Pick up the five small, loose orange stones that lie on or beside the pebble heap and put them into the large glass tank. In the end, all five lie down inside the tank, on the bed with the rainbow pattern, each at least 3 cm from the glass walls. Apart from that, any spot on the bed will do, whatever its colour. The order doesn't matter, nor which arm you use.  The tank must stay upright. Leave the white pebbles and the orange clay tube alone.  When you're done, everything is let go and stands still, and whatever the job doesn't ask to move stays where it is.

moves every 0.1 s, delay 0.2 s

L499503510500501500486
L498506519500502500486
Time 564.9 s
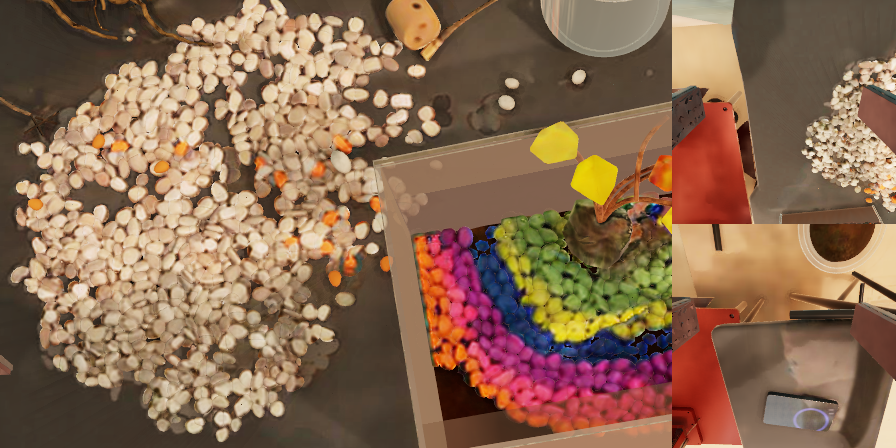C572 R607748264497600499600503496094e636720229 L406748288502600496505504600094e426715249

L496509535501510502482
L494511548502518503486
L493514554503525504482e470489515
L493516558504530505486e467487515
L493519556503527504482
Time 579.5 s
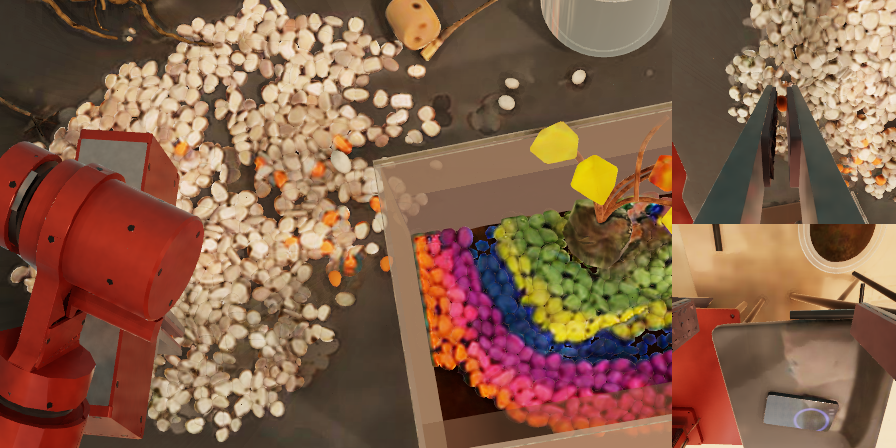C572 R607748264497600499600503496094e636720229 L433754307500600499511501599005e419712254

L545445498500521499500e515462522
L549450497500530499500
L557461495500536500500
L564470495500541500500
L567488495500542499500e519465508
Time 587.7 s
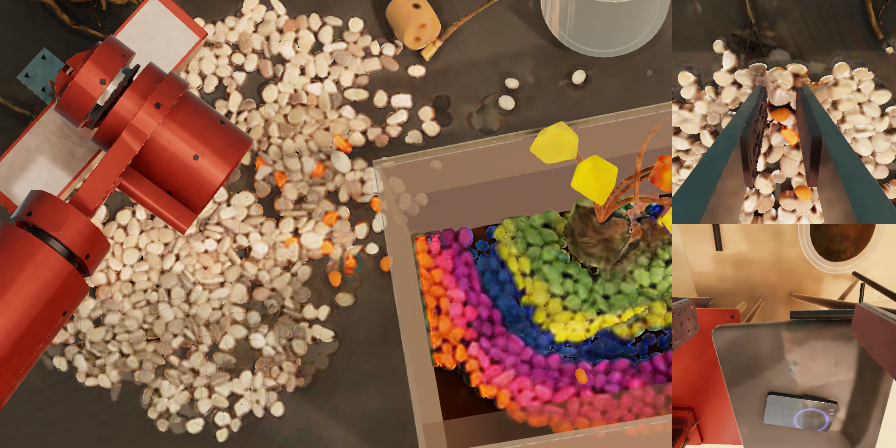C572 R607748264497600499600503496094e636720229 L414773348474593524566499575017e409694267

L500502500500500500495
L500501500500500500495
L499501500500500500492
L499501500500501500493
L500500500500500500495
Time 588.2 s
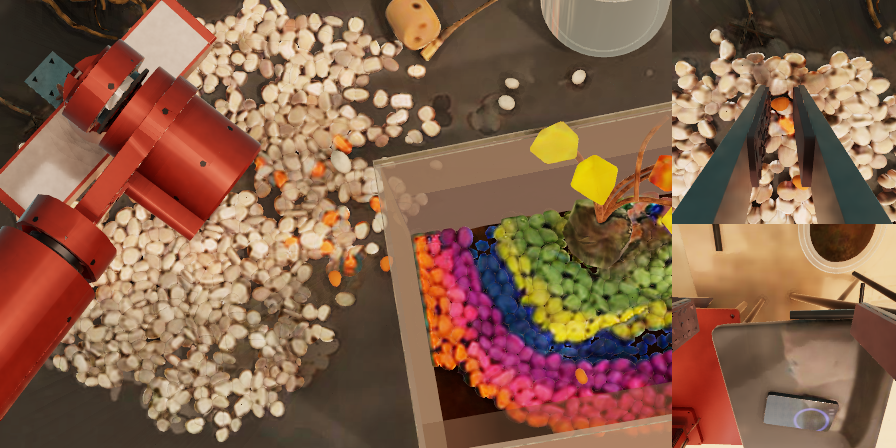C572 R607748264497600499600503496094e636720229 L414773347473593524567500574008e409694267

L500499500500500500495
L500500500500500500495
L500501500500500500505
hold
hold
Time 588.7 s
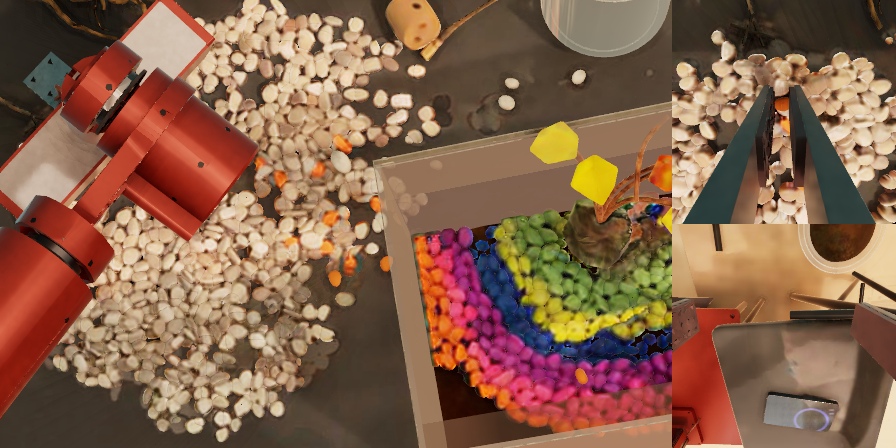C572 R607748264497600499600503496094e636720229 L414773347473593524567500574008e409695267

hold
L499500500500500500514
L500499500500500500508
L499500500
L497501502
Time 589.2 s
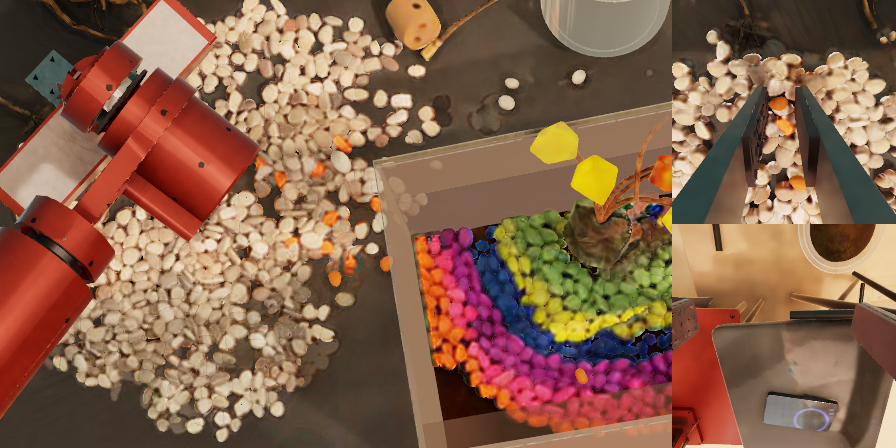C572 R607748264497600499600503496094e636720229 L415773348474593525567499574018e409694267

L498501502
hold
hold
hold
L499498501
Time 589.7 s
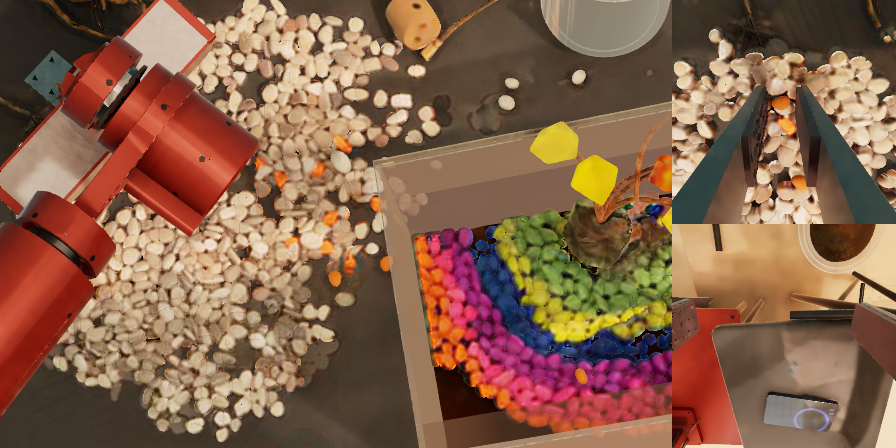C572 R607748264497600499600503496094e636720229 L415773348474593524567500574016e409694267

L498496501
L498498501
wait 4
L499499501
L498498501
L499500501
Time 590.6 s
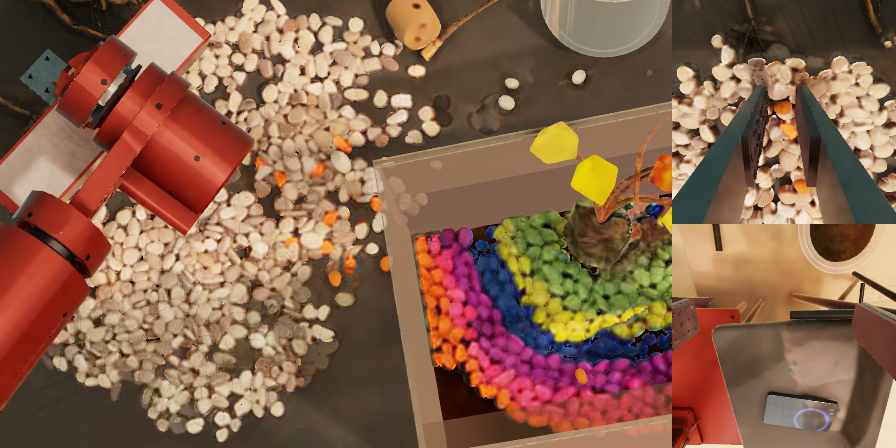C572 R607748264497600499600503496094e636720229 L414773348474593524567500574016e409694267

L500503500
L500502500500500500495
L500500500500500500495
L500500500500500500493
L500500500500500500494
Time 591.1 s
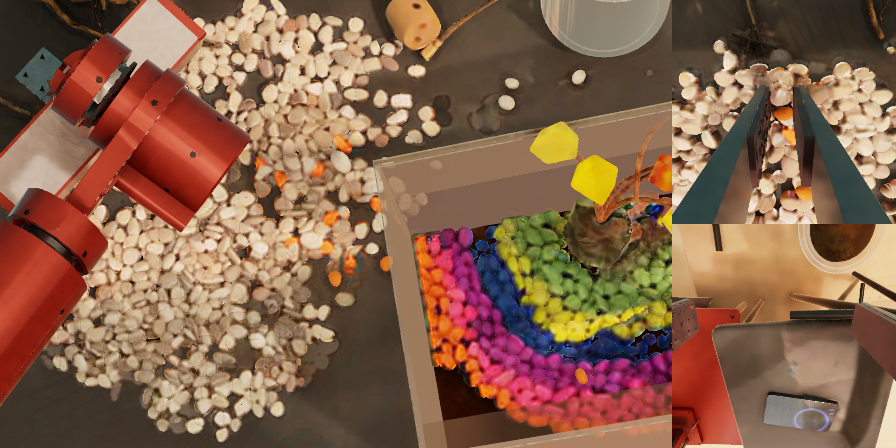C572 R607748264497600499600503496094e636720229 L413773348473593524567500575011e409693267

L500500500500500500495
L500500500500500500495
L500500500500500500495
L500500500500500500505
hold
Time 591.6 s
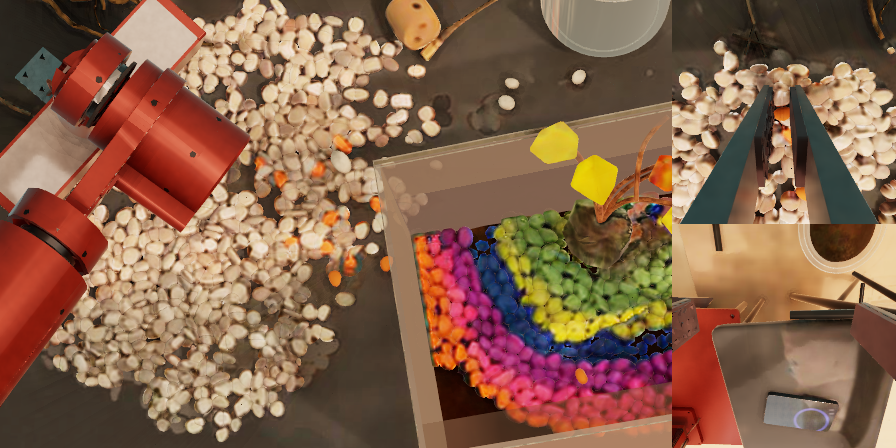C572 R607748264497600499600503496094e636720229 L413773348473593524567500575009e409693267

hold
hold
L500496500
L500492500
L499491500
L500492500
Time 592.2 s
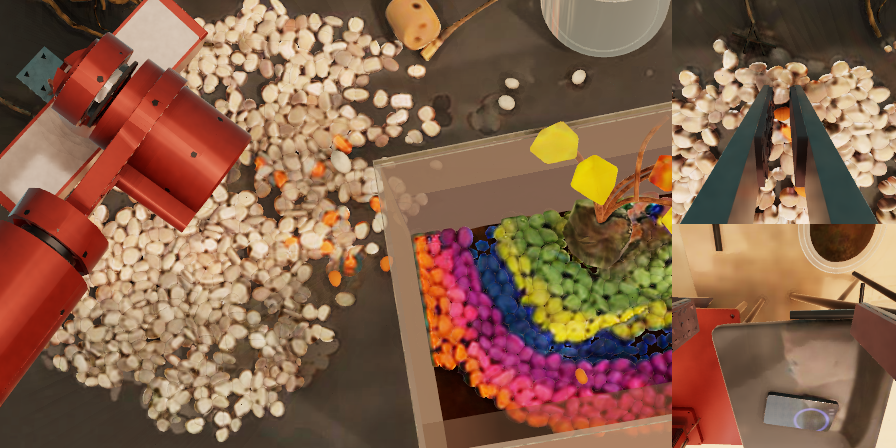C572 R607748264497600499600503496094e636720229 L414772348474593524567500574009e409693268

L500496500
hold
hold
hold
L503489499
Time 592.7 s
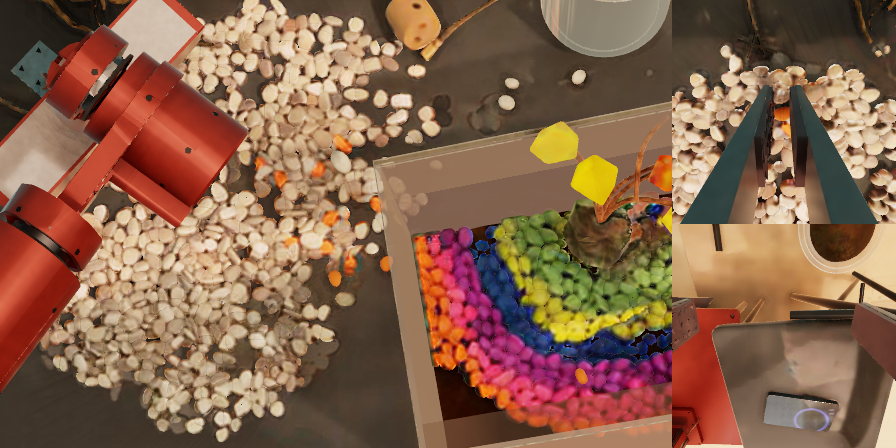C572 R607748264497600499600503496094e636720229 L413770348474593524567500574009e408693268

L506478498
L516464493
L525453488
L532449484500503500500
L537451481499505499500
L542455478497510498500e518492503
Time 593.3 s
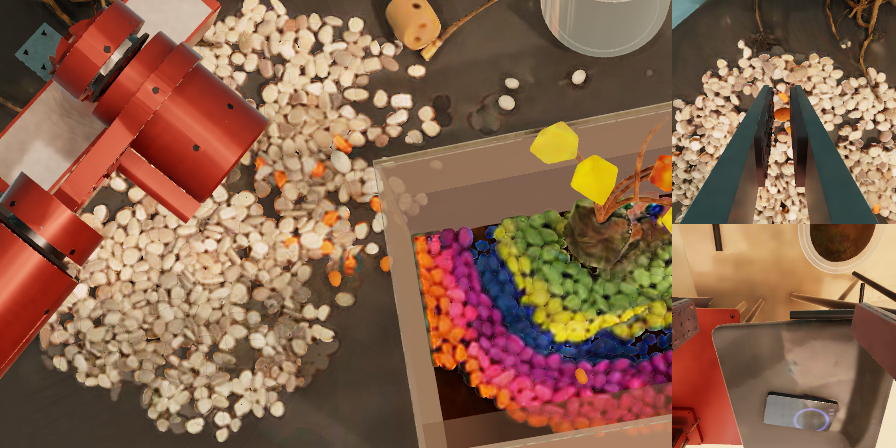C572 R607748264497600499600503496094e636720229 L425747341475594524568500573009e409689269

L546457477496515498500e521491503
L549463475495518497500
L551467474494521496500
L553473472494522496500
L555478471494522496500
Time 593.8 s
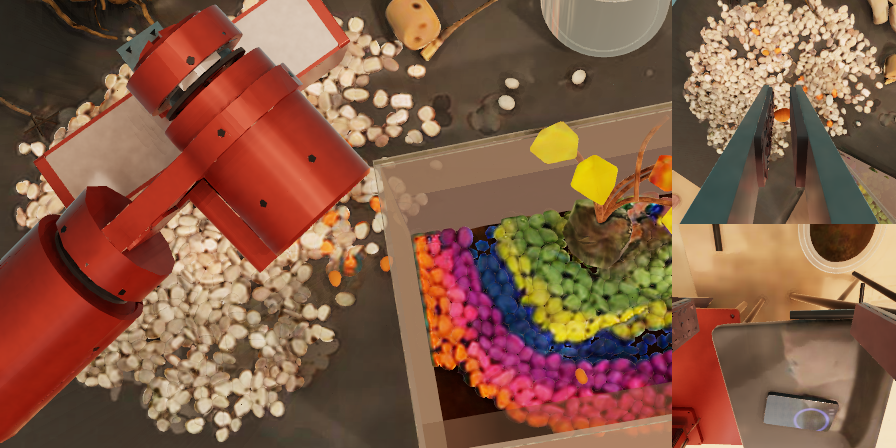C572 R607748264497600499600503496094e636720229 L448728329485596522586502551009e418684270

L558487471494520497500
L559495470494518497500
L559508471496514498500
L557520473498509498500
L548536479499504499500
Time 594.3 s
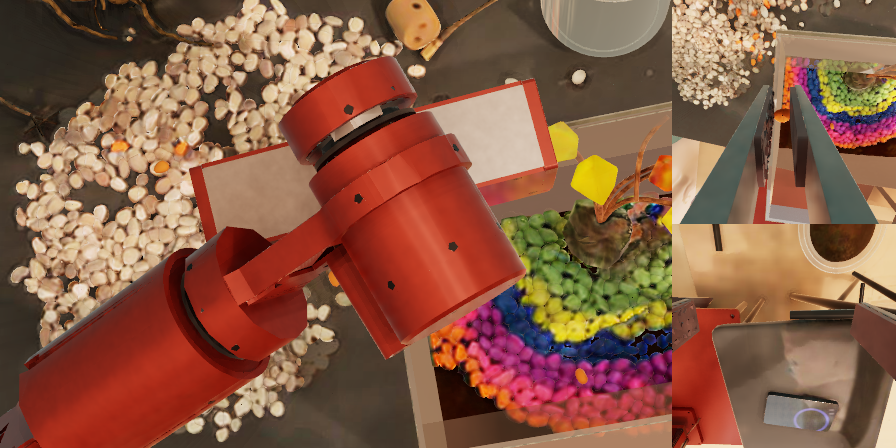C572 R607748264497600499600503496094e636720229 L478723312497599515598500518009e432681268

L539549485
L527558492
L516561498
L508551502
L503541503
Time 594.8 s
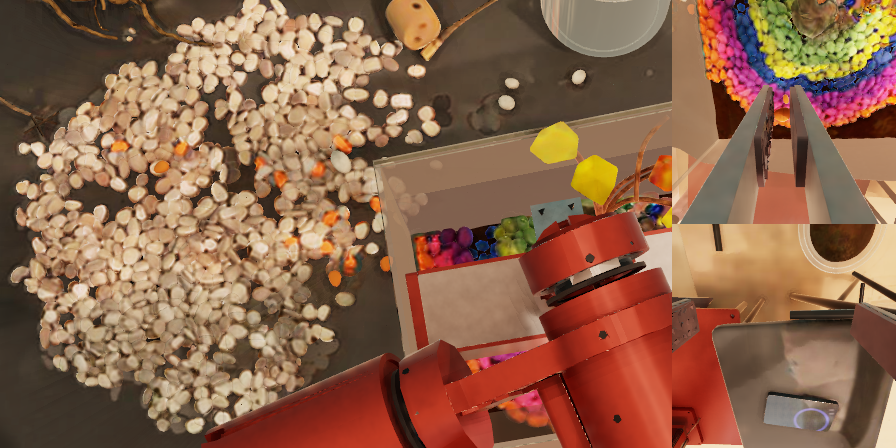C572 R607748264497600499600503496094e636720229 L498752305499599514599499514009e442688262

L500529502
L500520502
L500514502
L500510501
L500505501500500500514
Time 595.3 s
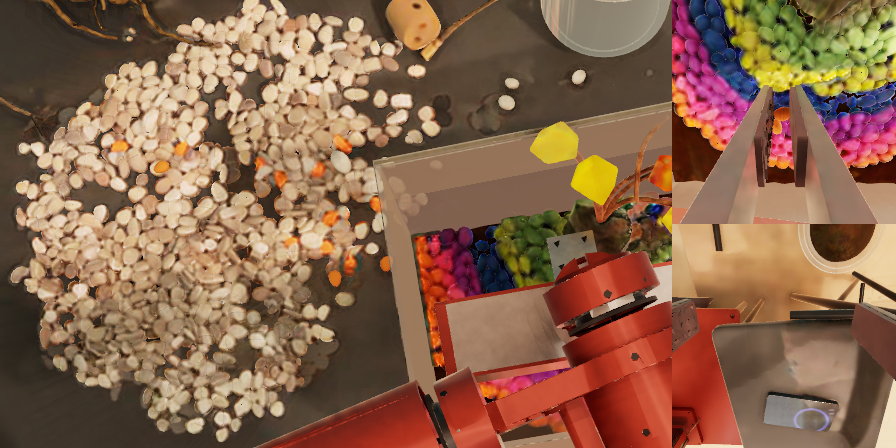C572 R607748264497600499600503496094e636720229 L498764306499599514599499514009e442693260

L500501500500500500507
hold
hold
hold
hold
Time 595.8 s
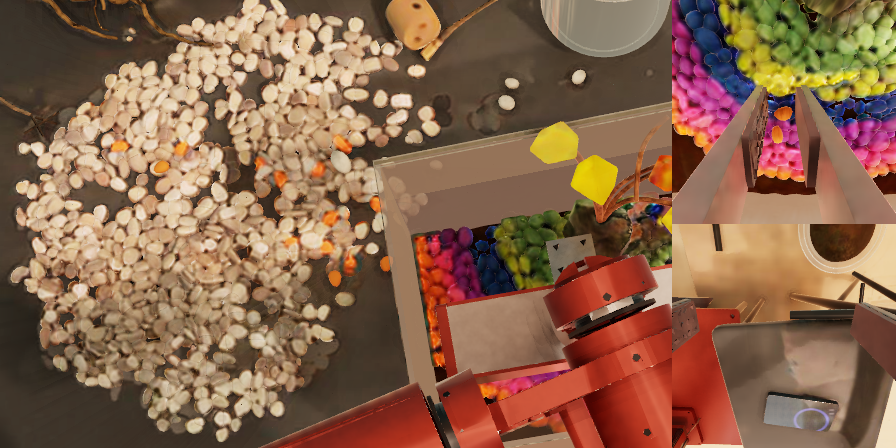C572 R607748264497600499600503496094e636720229 L498766306499599514599499514016e442692261

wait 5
L500488499
L500476497
L497457496
L494442496
L485437501500500500508e496483507
L477436506500500500508e494481508
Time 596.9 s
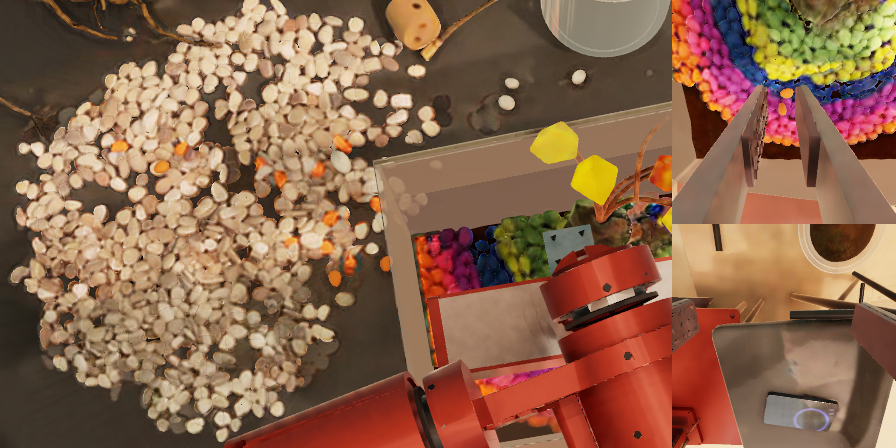C572 R607748264497600499600503496094e636720229 L497749304498599514599500514016e439688263

L465446513501498500500
L454455520501497500500
L445473526500496500500
L440487530501494500500
L440503531501493500500
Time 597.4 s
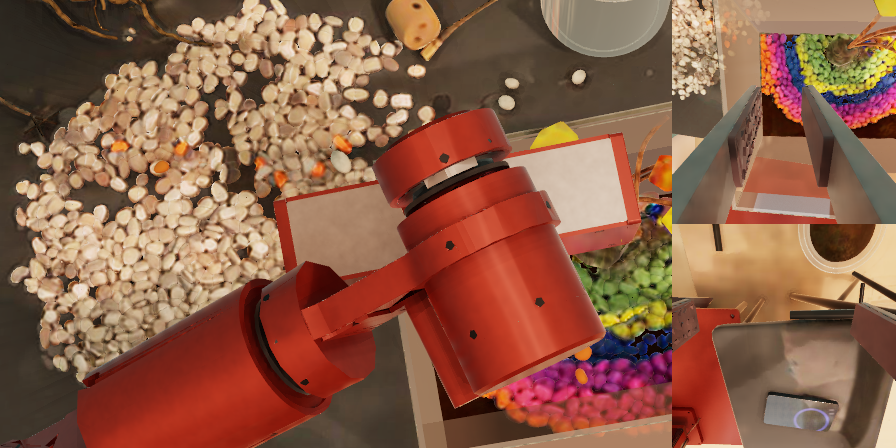C572 R607748264497600499600503496094e636720229 L473722315498599515598499519023e427679269

L440515531500494501500
L443524529500494501500
L445532528501494500500
L451541525501496500500e479521494
L454547523500497500500e485521493
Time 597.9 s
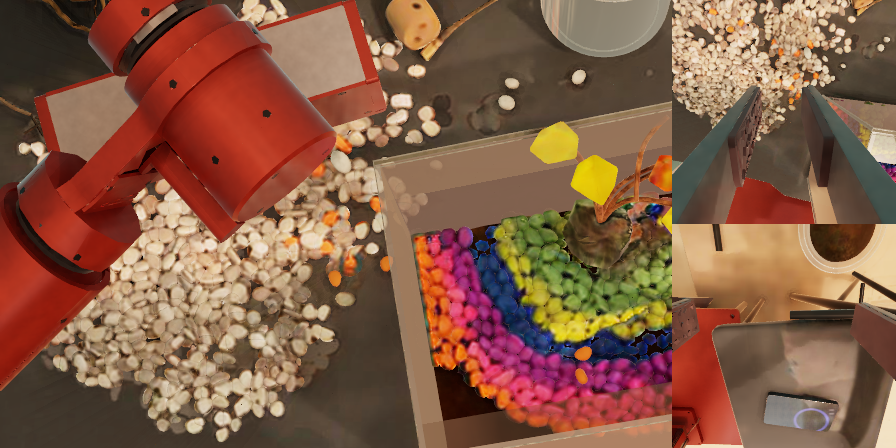C572 R607748264497600499600503496094e636720229 L446731331496599515596499528023e411681271

L461554518
L466557515
L477550510
L486542506
L493528503
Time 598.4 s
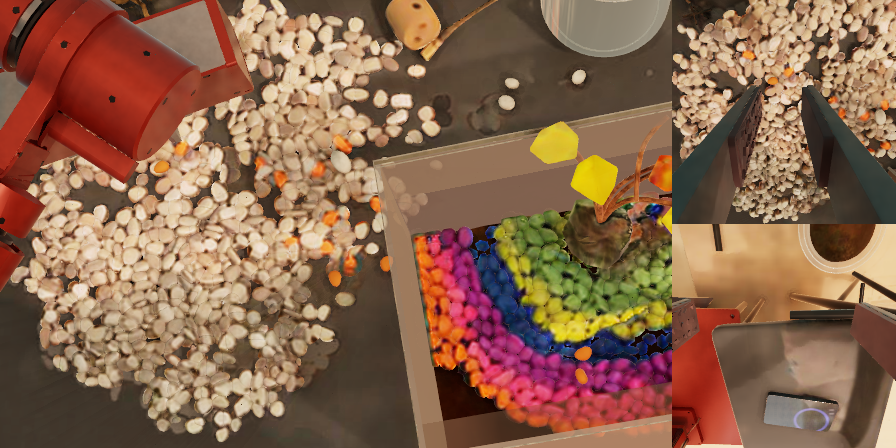C572 R607748264497600499600503496094e636720229 L426759341495599515595500531023e404690269

L498516501
L500507500
hold
hold
hold
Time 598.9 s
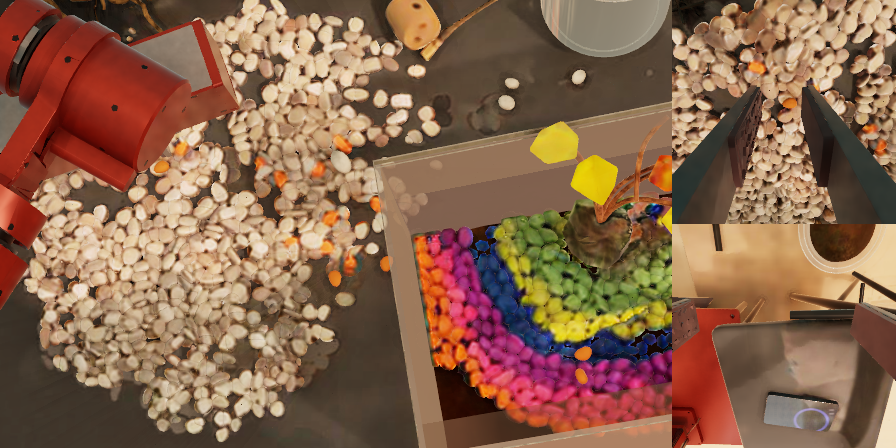C572 R607748264497600499600503496094e636720229 L424767342496599515595499532023e404693268

hold
L503505500
L505510500
L504513500
L503515500
L501512500
L500508500
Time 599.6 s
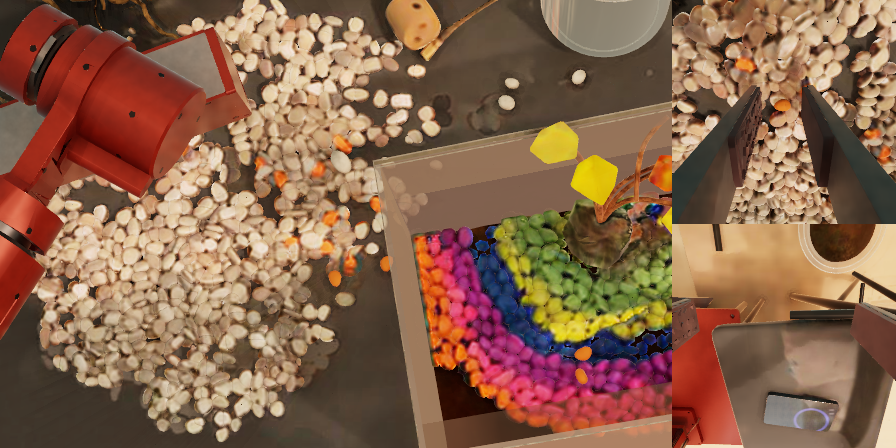C572 R607748264497600499600503496094e636720229 L426773342496599515595499532023e406693267

L500503500500500500495
L501501500500500500495
L500501500500500500490
L500500501500500500490
L501501500500500500493
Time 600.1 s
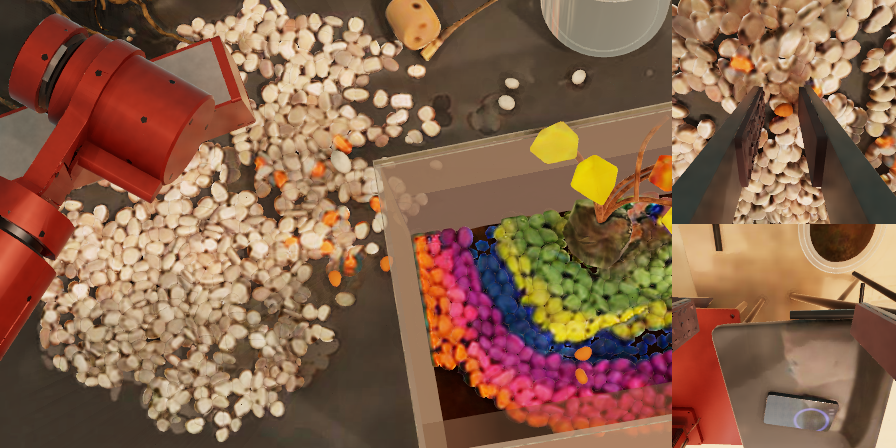C572 R607748264497600499600503496094e636720229 L425774343495599515595500532015e407694267

L502501500500500500494
L501501500500500500495
L501500500500500499495
L501500500500500499495
L501501499500500500505
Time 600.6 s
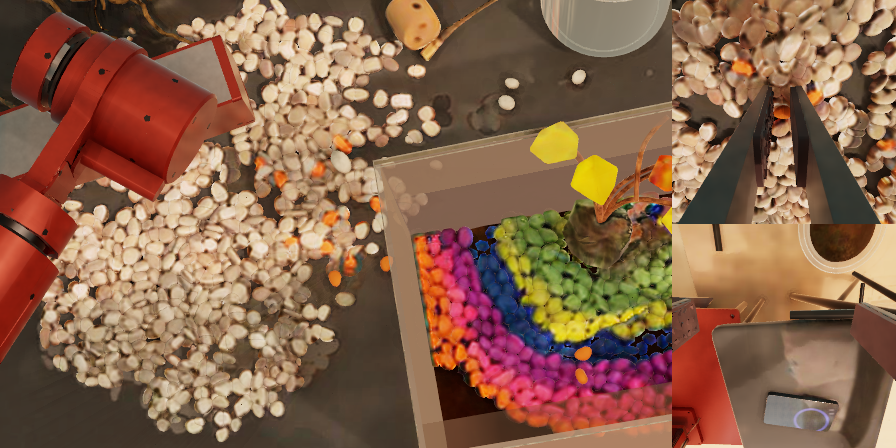C572 R607748264497600499600503496094e636720229 L425774343495599515595500531010e407693267

hold
hold
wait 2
L502489500
L502478499
L505460497
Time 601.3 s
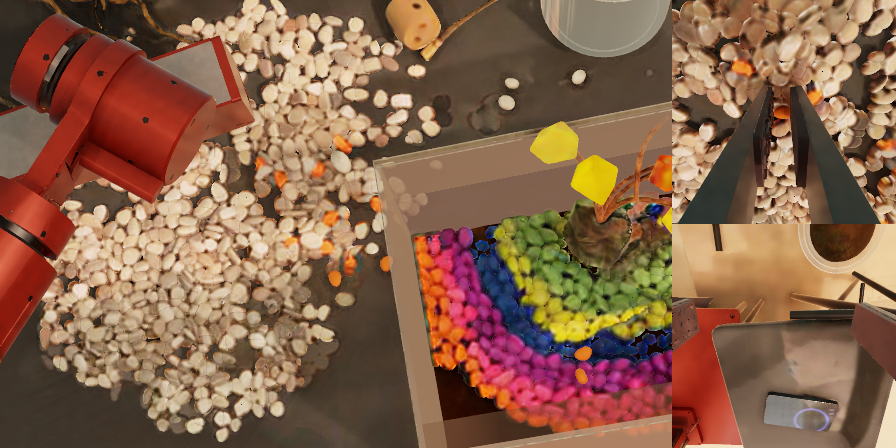C572 R607748264497600499600503496094e636720229 L426773342495599515595500531010e407693268

L510445496
L518440492
L524440489500501499500
L532446484498502498500
L539450482498503498500e527484505
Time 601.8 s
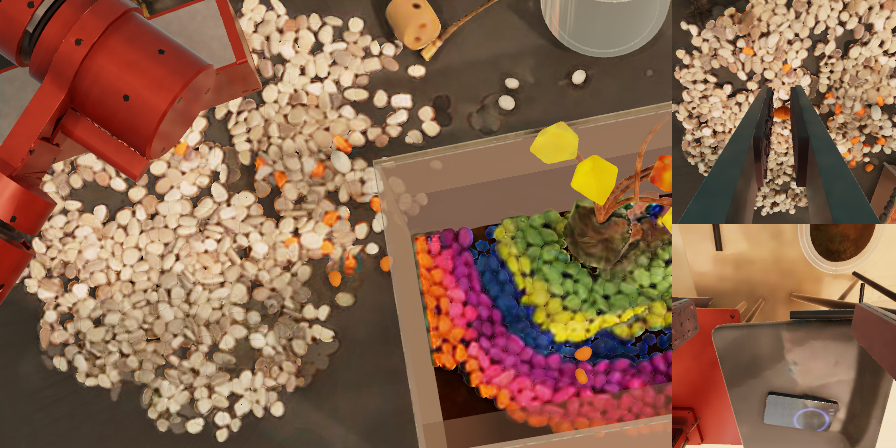C572 R607748264497600499600503496094e636720229 L433745338495599515595500531010e408687270

L546457478498505498500e532488503
L551464475497505497500
L555474473496505497500
L558481472496506497500
L561492471497506496500
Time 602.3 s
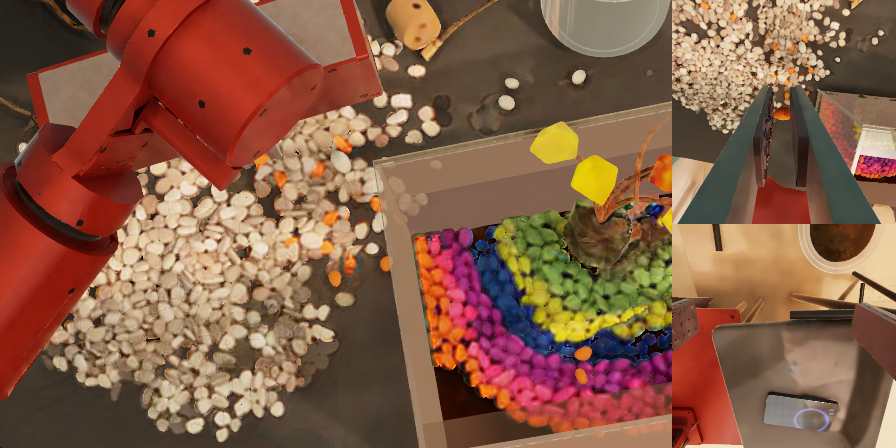C572 R607748264497600499600503496094e636720229 L461723324502600509597496522010e424679270

L561500470497505497500
L559511470497505498500
L557520472498504498500
L549535477
L542546481
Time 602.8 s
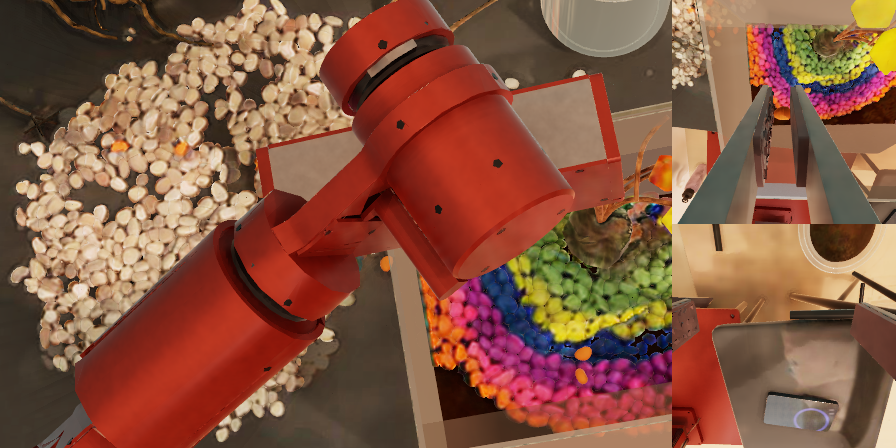C572 R607748264497600499600503496094e636720229 L490726309507600503599493515010e438678267

L528556488
L517561494
L509553498
L505542500
L503530500
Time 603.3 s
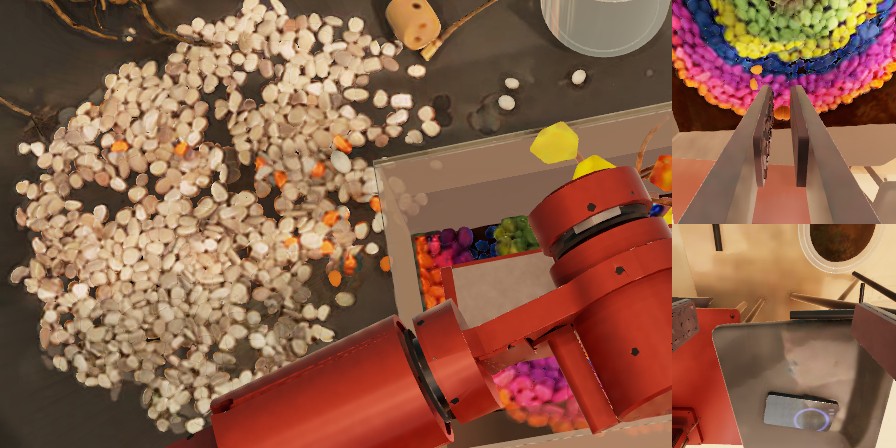C572 R607748264497600499600503496094e636720229 L505757302507600503599492514010e442682264

L501521500
L501514500
L501510500
L500505501500500500514
L500501500499500501507
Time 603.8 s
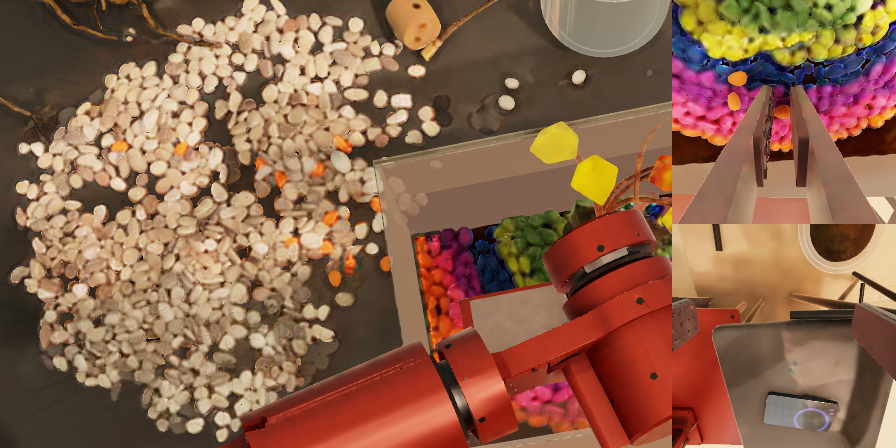C572 R607748264497600499600503496094e636720229 L505765302508600503599491514010e443684263

hold
hold
hold
hold
hold
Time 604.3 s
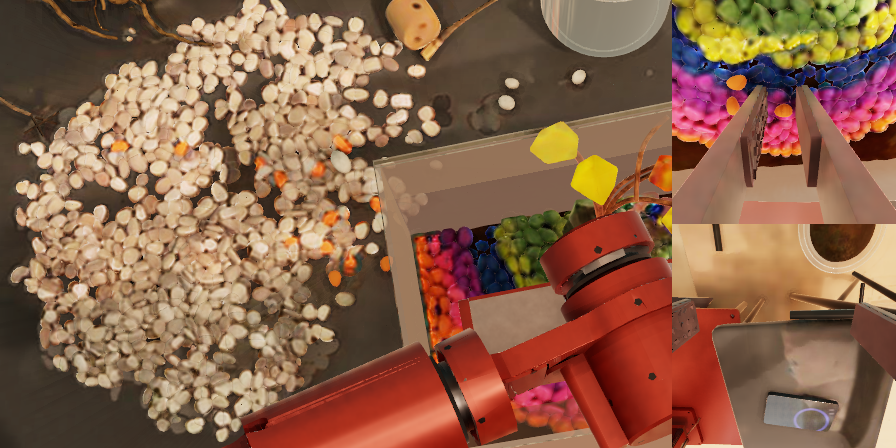C572 R607748264497600499600503496094e636720229 L505765302508600503599492514016e442683264

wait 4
L499488500500500500500
L498476499
L496457500500499500500
L494443500500498500500e498492503
L488437502499489500507e499492502
L483436503498479500507
L472441509498471499500
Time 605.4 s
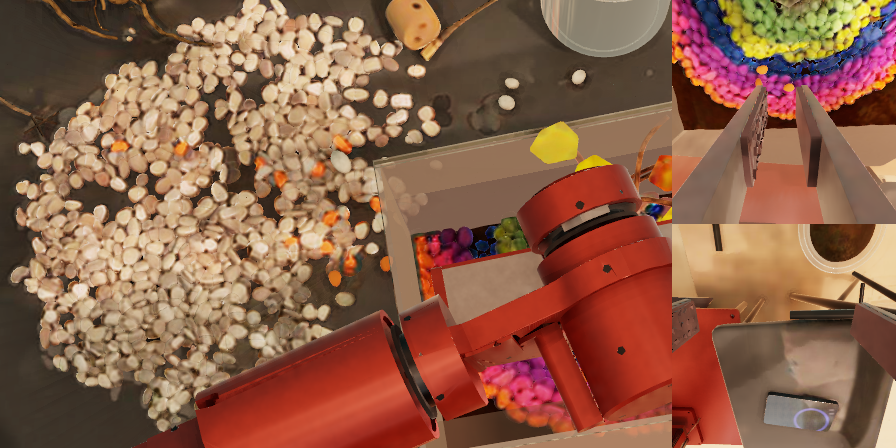C572 R607748264497600499600503496094e636720229 L501742302507600502597493522021e439678266

L460449513497466499500
L449462518496462500500
L443473520496460500500
L443486521497464500500
L444498521497468500500e473508503
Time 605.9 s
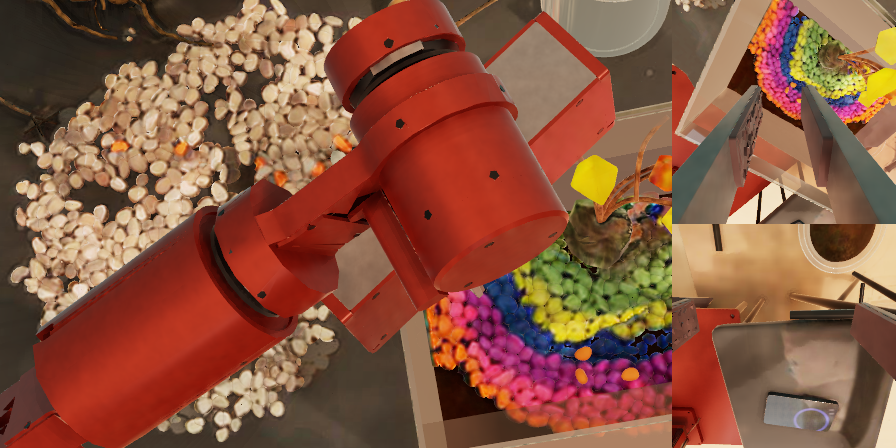C572 R607748264497600499600503496094e636720229 L479717310507600501562495578023e429672271

L456517517498474500500e479520500
L468534512498480500500
L480552506498488500500
L489564503499493500500
L494569501499496500500
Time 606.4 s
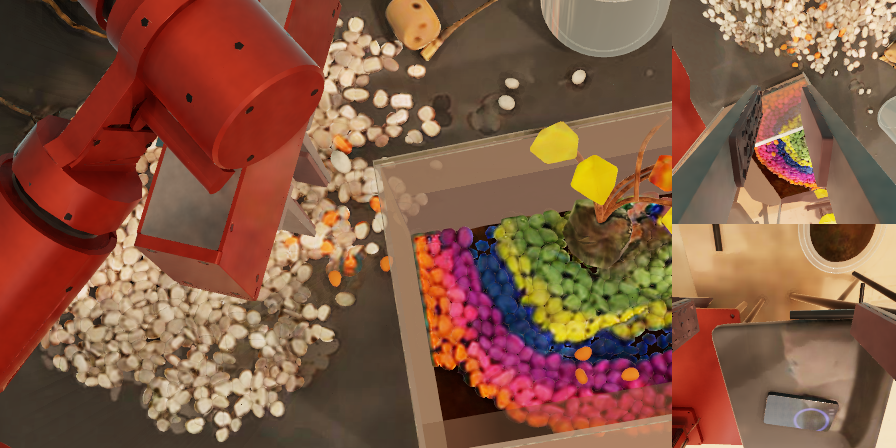C572 R607748264497600499600503496094e636720229 L458733319507600499523499597023e417682270

L497569500
L499559499
L500548499
L500532499
L500520499
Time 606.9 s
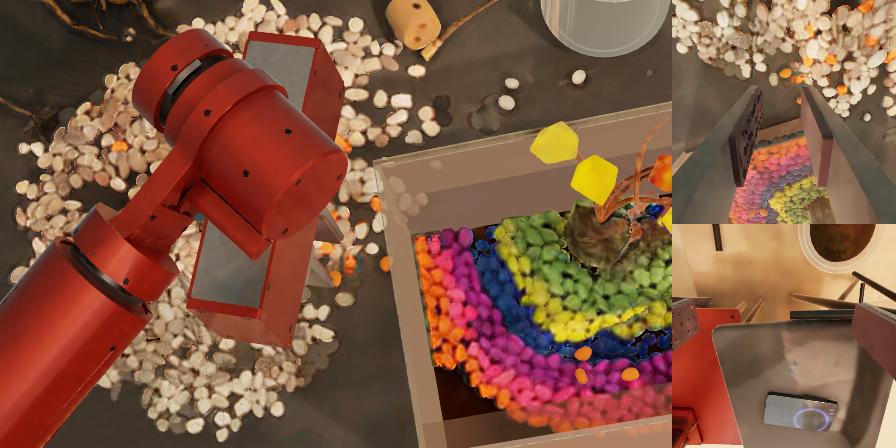C572 R607748264497600499600503496094e636720229 L457762320507600499520499598023e415696266

L500509500
L500502500
hold
hold
L501505501
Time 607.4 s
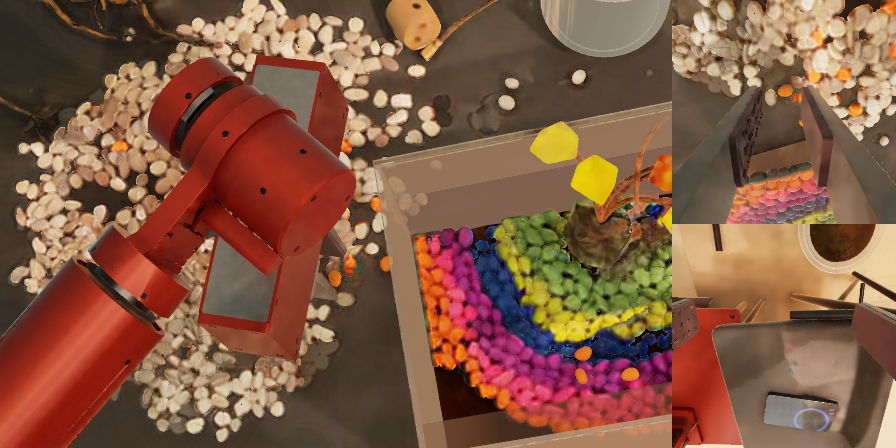C572 R607748264497600499600503496094e636720229 L456767320507600499520500598023e415699265

L503510501
L503513501
L502515501
L501512500
L501508499
L500503500500500500495
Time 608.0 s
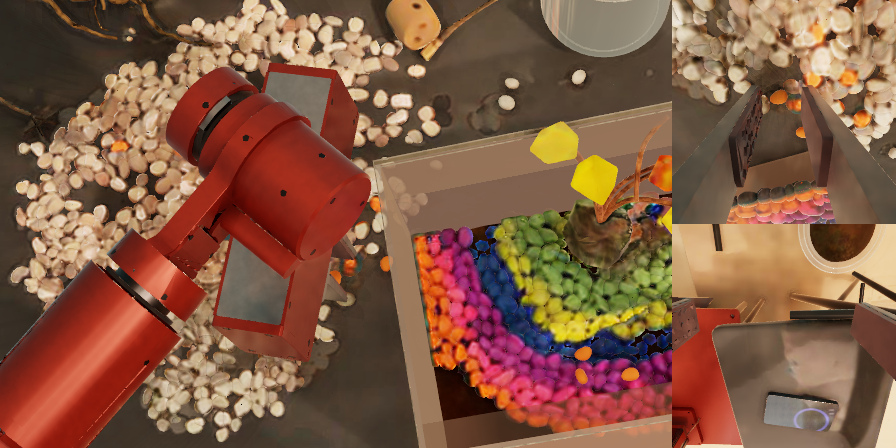C572 R607748264497600499600503496094e636720229 L457773320507600499520499598023e417699264

L500501500500500500495
L500501500500501500490
L500500501501500500490
L499501499501500500492
L500500499500500500494
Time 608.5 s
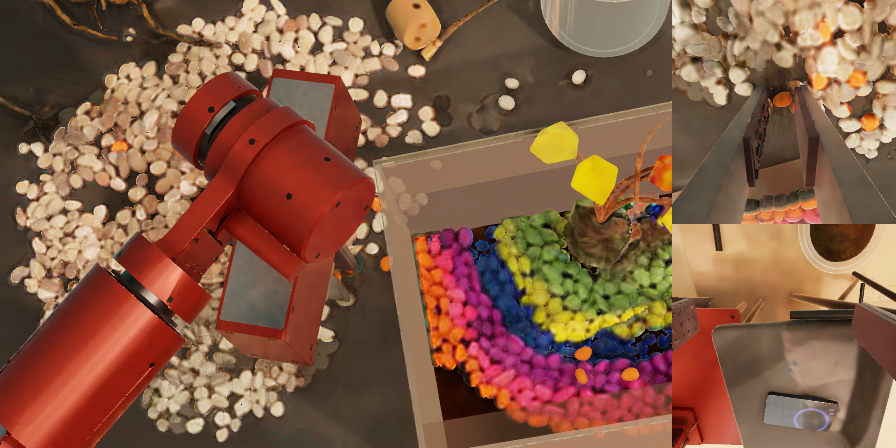C572 R607748264497600499600503496094e636720229 L458774320507600499520499598011e417699264

L500500500499500500495e499496502
L500500500500500500495
L500500500500500500495
L500500499500500500505
hold
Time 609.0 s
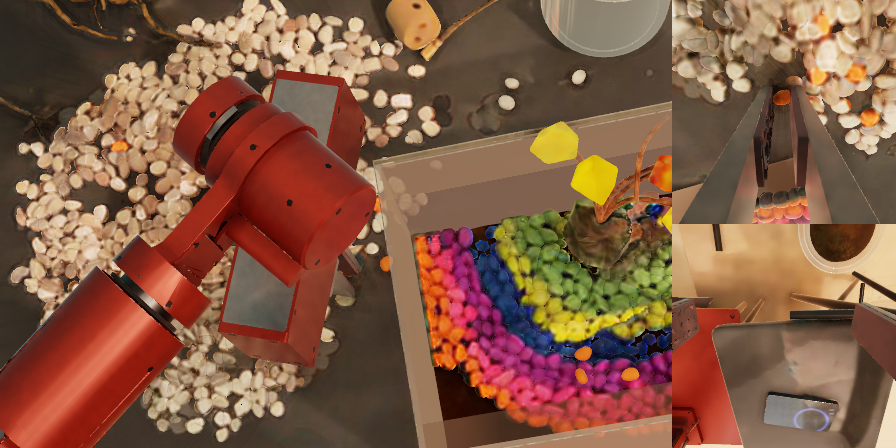C572 R607748264497600499600503496094e636720229 L458774320507600499520499598009e416700264

hold
hold
hold
L500486500
L500472500
L500453501
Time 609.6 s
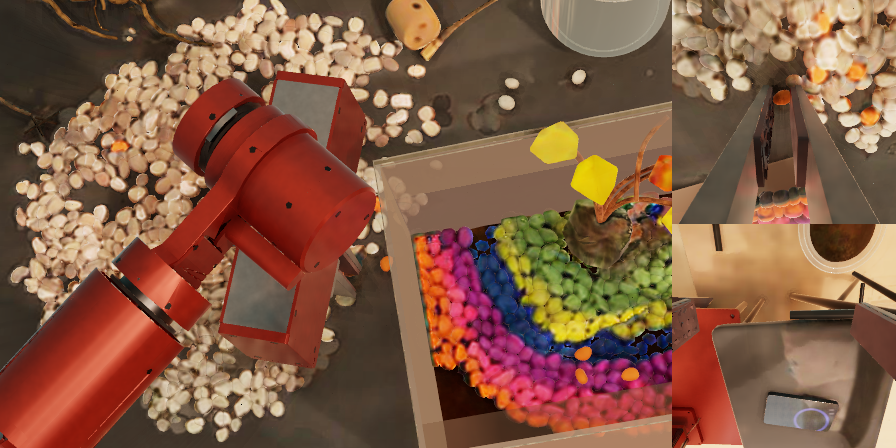C572 R607748264497600499600503496094e636720229 L458770319507600499521499598009e416697265

L500439501
L500432501
L500431500
L503431500501503500500
L504431499501505500500
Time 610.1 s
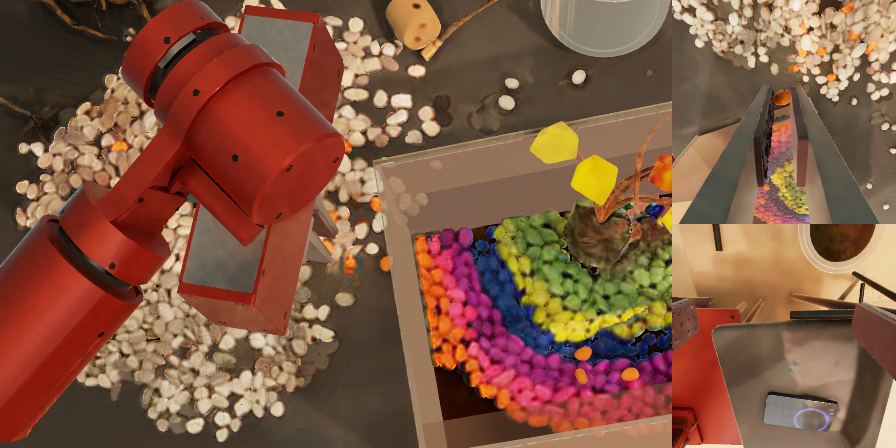C572 R607748264497600499600503496094e636720229 L457741319506600499520499598009e416687269

L511447494501510501500
L518462490502514501500e519481501
L536484484503522501500e527496497
L551500478504529502500
L557516479505536503500
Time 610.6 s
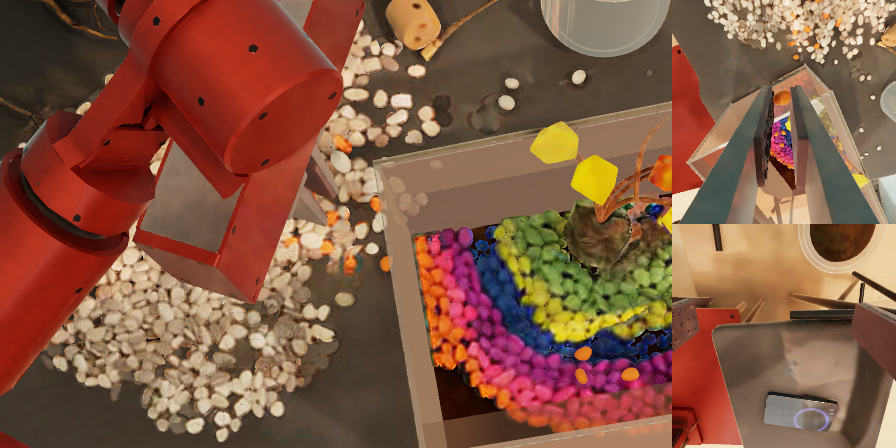C572 R607748264497600499600503496094e636720229 L466716315505600501543497590009e424674271

L557528482505541504500
L552541486505540504500
L546550490505539503500
L535558495504532502500
L527562498503524502500
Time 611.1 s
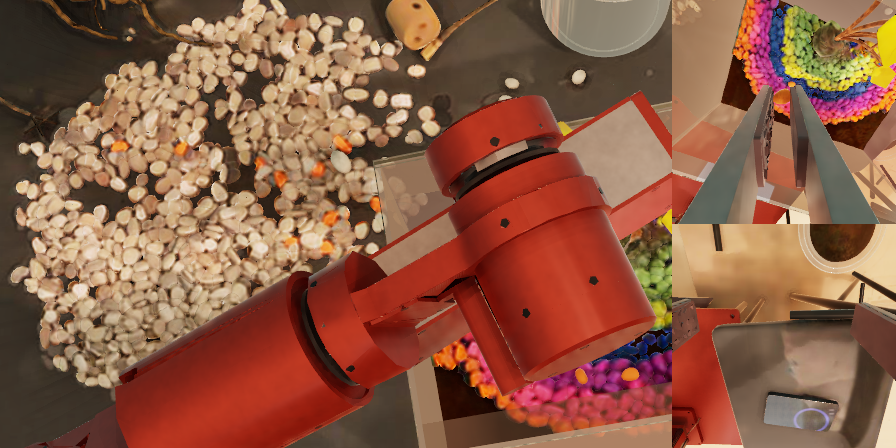C572 R607748264497600499600503496094e636720229 L497737305503600509595494531009e439679266

L517555500501513501500
L508547502500504501500
L504534502
L502523502
L501515501
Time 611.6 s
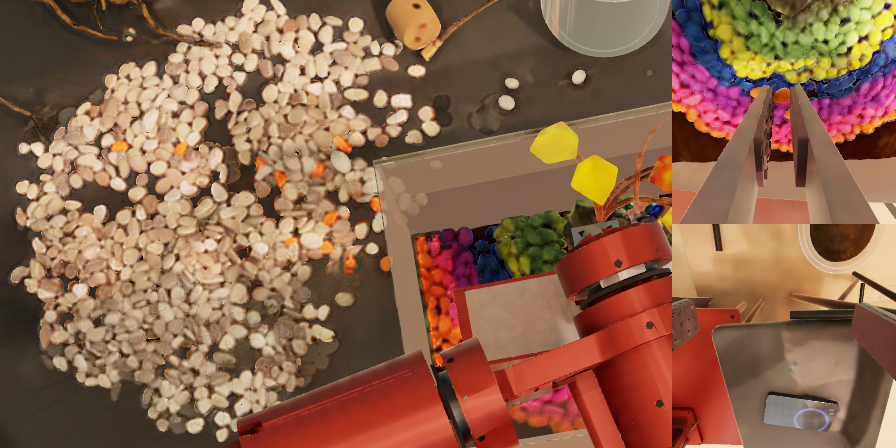C572 R607748264497600499600503496094e636720229 L503761305503599511599496514009e443684263

L501511501
L501506501500500501514
L501501500500500501507
hold
hold
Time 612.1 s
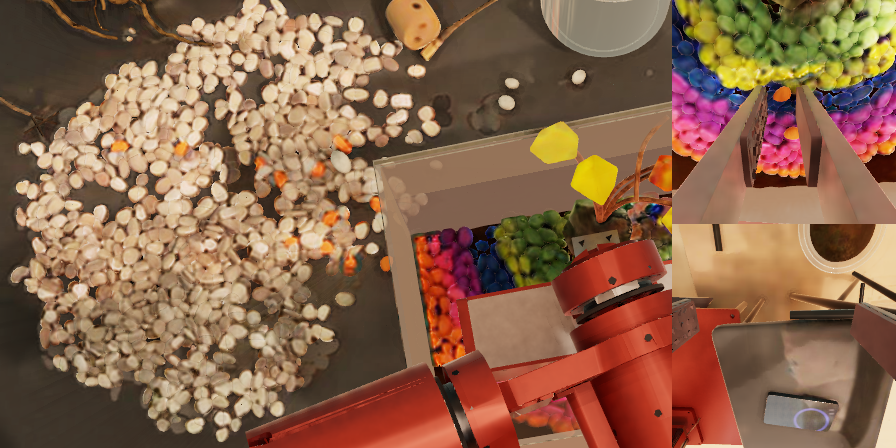C572 R607748264497600499600503496094e636720229 L503765306504599512599495514017e443687263

hold
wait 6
L500489499500500500500
L499477498
L497459497
L496445496e499495502
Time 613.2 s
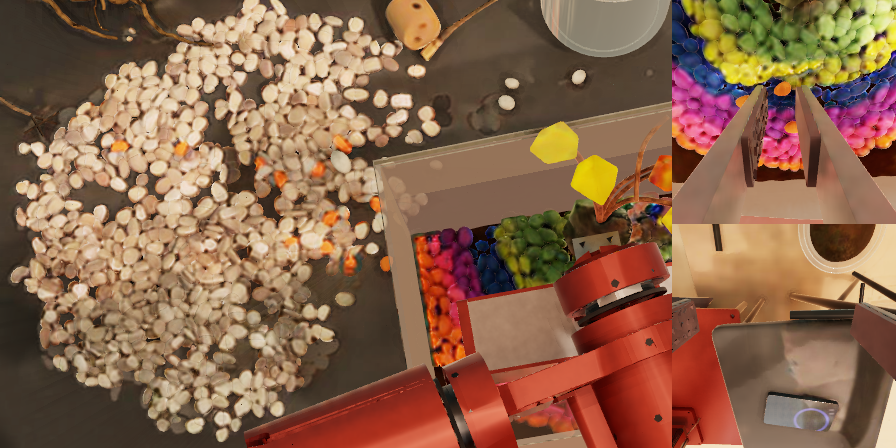C572 R607748264497600499600503496094e636720229 L504761305504599512599494513016e442686263

L487440500499497499500e497495502
L479441501497493498500
L468446508494483494500
L458452513491474491500
L449465518489468489500
